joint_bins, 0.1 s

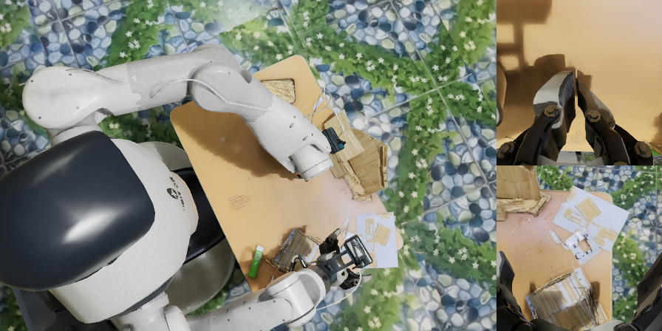R joints -99 -77 95 -126 -76 -4 66, 453 -254 169, 79 10 -60, 13 -99 0, 126. L joints 3 -99 46 -58 -82 41 -27, 430 1 35, 2 1 -100, 15 -99 -1, 0. Camera 227 -128 1431, 5 14 -99, 92 -38 0

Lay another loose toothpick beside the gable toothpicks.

128 128 128 128 128 128 128 255 127 132 122 108 120 133 148 0
